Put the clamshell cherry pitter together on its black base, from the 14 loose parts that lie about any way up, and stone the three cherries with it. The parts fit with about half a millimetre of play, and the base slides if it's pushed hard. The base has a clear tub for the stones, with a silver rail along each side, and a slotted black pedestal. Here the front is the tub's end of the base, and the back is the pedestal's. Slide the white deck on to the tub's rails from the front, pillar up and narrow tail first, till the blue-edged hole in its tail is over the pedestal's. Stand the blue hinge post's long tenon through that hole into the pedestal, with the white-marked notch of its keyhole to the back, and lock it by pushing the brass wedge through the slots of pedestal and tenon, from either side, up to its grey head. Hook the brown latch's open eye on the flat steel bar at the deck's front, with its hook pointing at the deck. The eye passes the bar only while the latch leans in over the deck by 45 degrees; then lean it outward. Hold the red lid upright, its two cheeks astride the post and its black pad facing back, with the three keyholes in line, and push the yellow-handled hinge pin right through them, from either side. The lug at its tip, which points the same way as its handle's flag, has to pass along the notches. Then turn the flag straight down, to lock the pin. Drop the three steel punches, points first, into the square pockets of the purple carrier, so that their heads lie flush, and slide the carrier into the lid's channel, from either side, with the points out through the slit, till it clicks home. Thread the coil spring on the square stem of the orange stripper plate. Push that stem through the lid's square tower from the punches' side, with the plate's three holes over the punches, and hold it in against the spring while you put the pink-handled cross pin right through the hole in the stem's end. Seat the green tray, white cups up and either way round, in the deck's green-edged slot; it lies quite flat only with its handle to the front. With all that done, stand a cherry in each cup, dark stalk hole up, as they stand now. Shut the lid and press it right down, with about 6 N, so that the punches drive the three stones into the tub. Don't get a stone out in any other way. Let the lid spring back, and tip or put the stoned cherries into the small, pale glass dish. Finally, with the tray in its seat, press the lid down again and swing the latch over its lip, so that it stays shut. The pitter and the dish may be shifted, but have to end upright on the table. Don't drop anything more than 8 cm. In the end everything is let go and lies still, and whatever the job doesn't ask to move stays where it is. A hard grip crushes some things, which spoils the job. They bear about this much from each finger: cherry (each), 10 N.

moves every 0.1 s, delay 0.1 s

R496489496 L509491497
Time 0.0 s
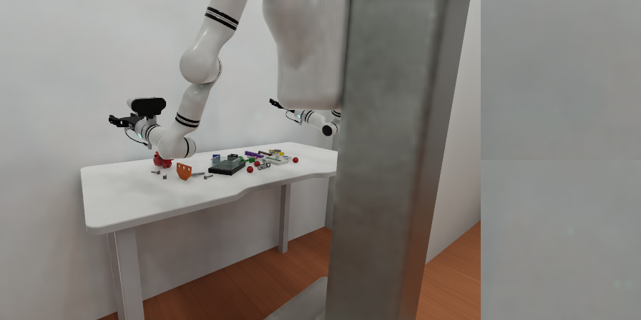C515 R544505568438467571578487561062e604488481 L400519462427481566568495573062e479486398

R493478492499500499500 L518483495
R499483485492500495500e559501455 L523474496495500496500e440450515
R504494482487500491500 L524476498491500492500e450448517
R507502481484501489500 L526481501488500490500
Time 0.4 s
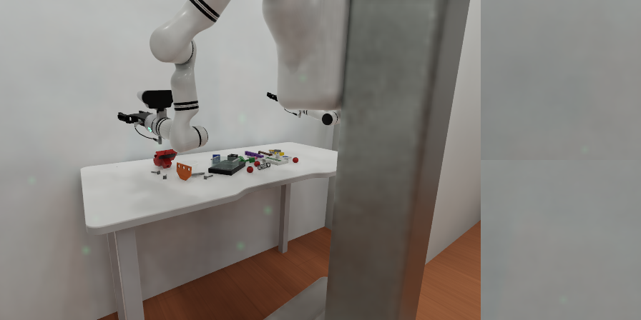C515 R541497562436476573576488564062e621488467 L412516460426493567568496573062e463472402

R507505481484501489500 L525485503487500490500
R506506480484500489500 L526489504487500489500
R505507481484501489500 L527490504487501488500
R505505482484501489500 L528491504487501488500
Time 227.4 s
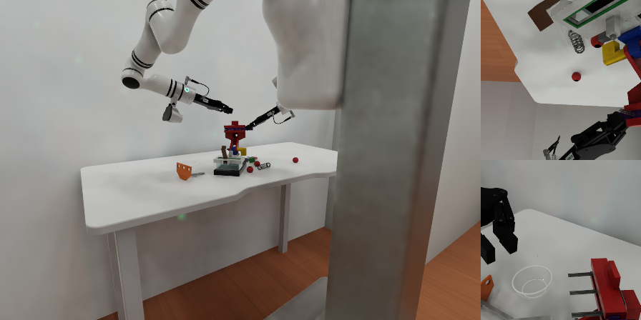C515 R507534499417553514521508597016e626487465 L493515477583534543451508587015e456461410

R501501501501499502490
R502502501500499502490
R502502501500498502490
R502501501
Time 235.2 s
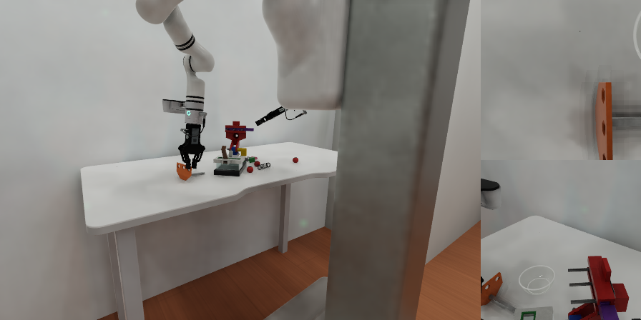C515 R518528498414550513519507598026e638479468 L461561446492599492569512571015e452445415

L499503499500500500494
L499501499500500500487
L499501499500500500490
hold
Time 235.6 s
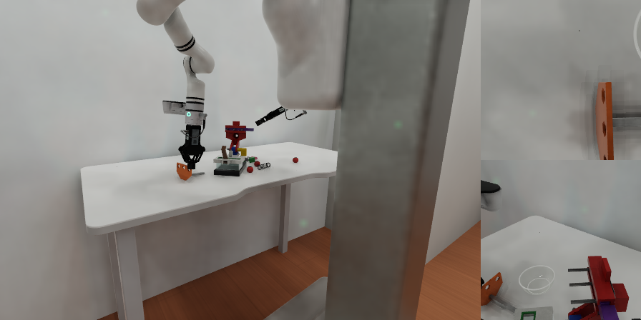C515 R518528498414550513519507598026e638479468 L461562446492599492569512571004e452445415

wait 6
R501501500502498496500 L499491500
R503501500504495493500 L499482500
R503500499506492491500 L499472509502500496496
R506502499506490488500 L499467517504499492496
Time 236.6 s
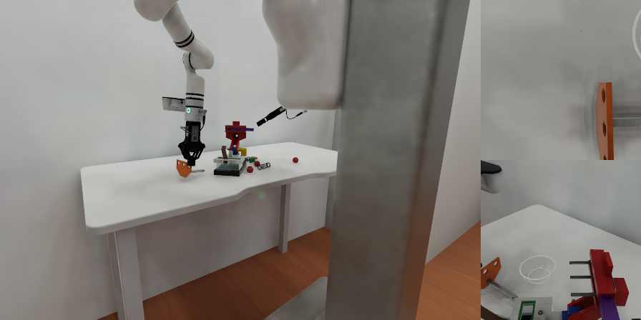C515 R519529498418556510515503599026e637479470 L461557446493599492570510571004e451442414

R503501500505493492500 L496478512503498495496
R503502501505493493500 L497479512503498493496
R505505500504491490500 L503473517505499488496
R503502501504492492500 L498476515505497490496
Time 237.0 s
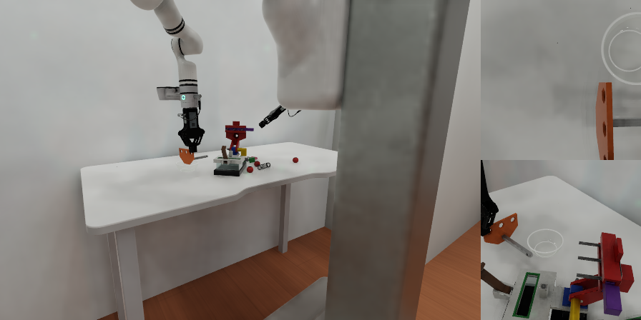C515 R521531497425566506503495600026e635478478 L462547453506600497570498571004e448437410

R504503500505490491500 L502476510504497489496
R506507499505488489500 L508471513505497485496
R503504500503493493500 L503481509504497491496
R504507500503492492500 L506484503503497490496
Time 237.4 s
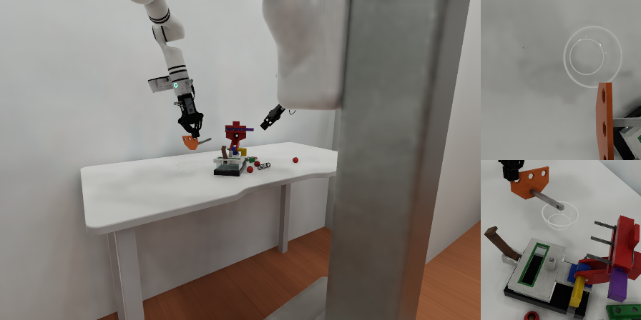C515 R523533497435576500488489599026e629474490 L463536458524597506566480572004e446435405

R506511499504487489500 L515477505505499485496
R507512500505485488500 L516476503506497483496
R507512500504486488500 L520479499506497483496
R507514500503485489500 L524483493506497483496
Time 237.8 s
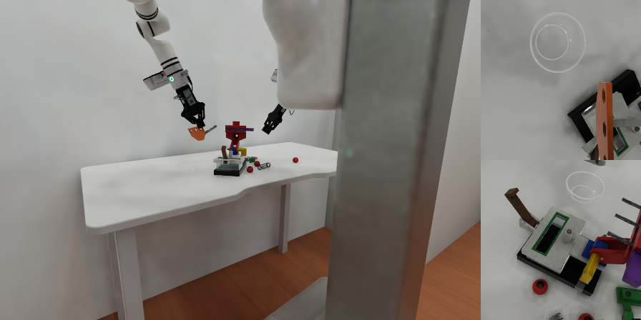C515 R526537497447585495469487594026e623470498 L470528460543589513559461570004e445437400

R506515500502485489500 L527485490506498483496
R506516500501486489500e473486520 L529489484505498483496
R504515500501486490500e473488516 L530491483505498484496
R502509501501491494500 L522495486503499489496
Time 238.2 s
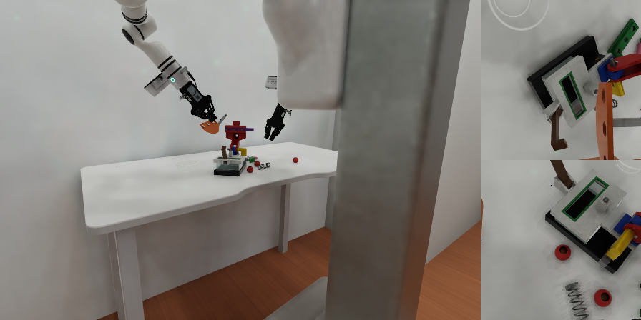C515 R530544497464592488447491584026e614465506 L482522456562575523546442567004e444442390

R501508499500493495500 L519497488503499491496e503515482
R503511497500492495500 L519496490503499492496e504516482
R502510498500493496500 L519499487502500492496
R501507497499494496500 L515498491502500494496
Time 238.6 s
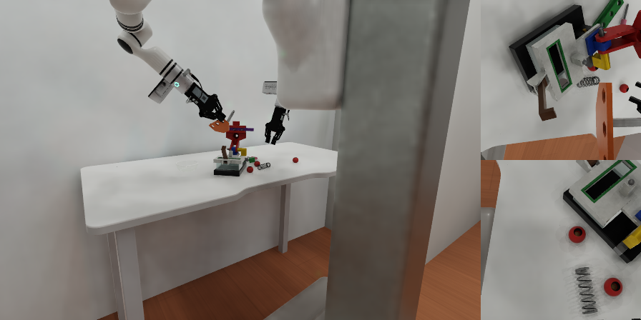C515 R531549497473595485437494578026e607464509 L489521451570566527537434565004e445447382

R500505498499496497500 L511498494501500495496
R500504498500496498500 L509498496502500496496
R501505498500497498500 L508498496501499497496
R500504498499497498500 L508499496501500497496
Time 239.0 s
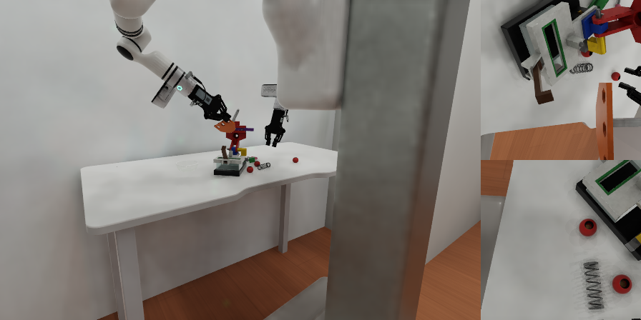C515 R532551497478596484432497573026e603464509 L493521449574561528533430564004e446450379

R500504498499497498500 L507498497
R500504498499497498500 L507498497501500497496
R501504498499497498500 L506498497501499497496
R500502498 L504499498
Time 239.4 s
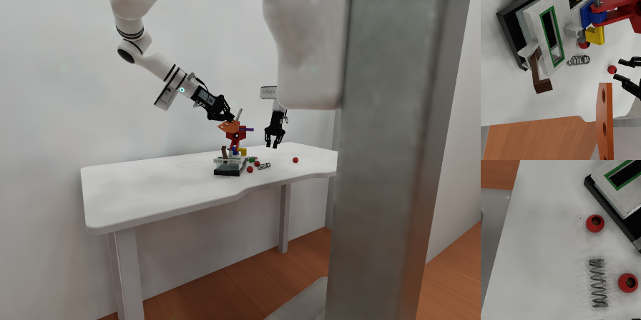C515 R533553497481597482429500570026e601464509 L496521447576558529531429563004e447451377

R499501498 L502498500
L501498502
L501498502
L501498502
L501498501
hold
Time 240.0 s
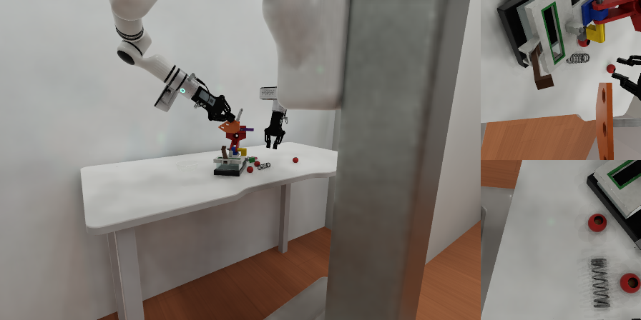C515 R533553497482597481429500570026e599464509 L497520446577557529529428563004e447452376

hold
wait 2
R495510495500500500506
R490521490500500501506
R489524488
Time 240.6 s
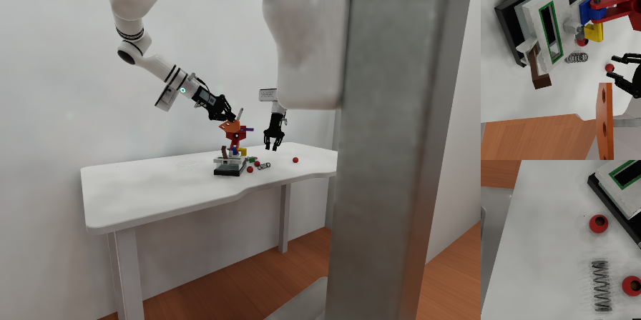C515 R531557495482597481428500570031e598466508 L497520447577557529529428563004e447452376

R492521491
R496514495
R497512497
R498512498
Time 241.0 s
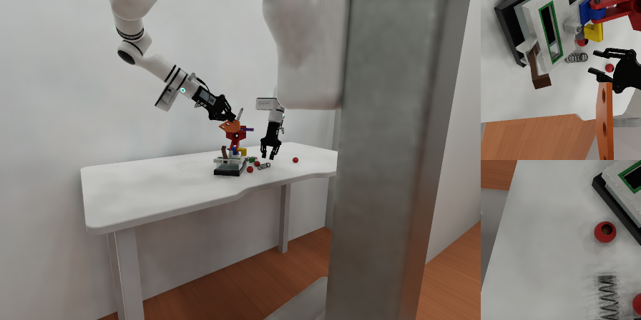C515 R528564492481596481428500570031e595469505 L497520447577557529529428563005e447452376

R499511497
R499509498
R499508499
R500505499
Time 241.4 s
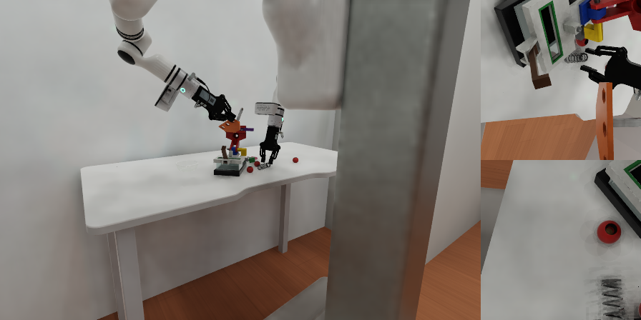C515 R527568491481596481428500570031e594471504 L497520447577557529529428563005e447452376

R500505499
R499506499
R499506499
R500504500
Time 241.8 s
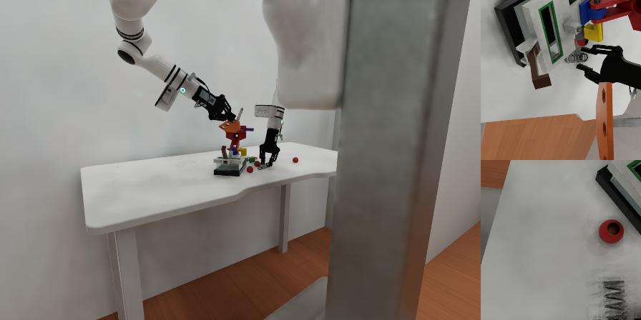C515 R527570491481596481428500570031e593472503 L497520447577557529529428563005e447452376

R500503500500500500491
R500502500500500500491
R500501500500500500479
R500500500501500500484
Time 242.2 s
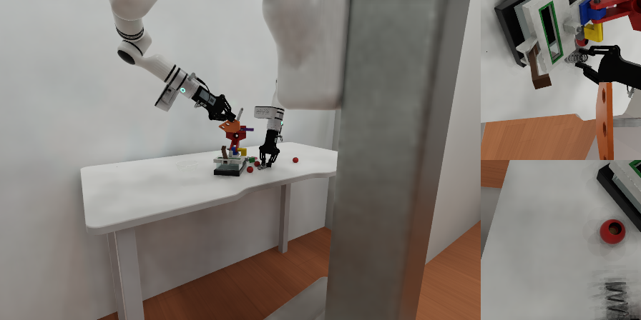C515 R527570491481596481428500570019e592472502 L497520447577557529529428563005e447452376

R500500500500500500489
R500500501500500500490
R501500501500501500490
hold
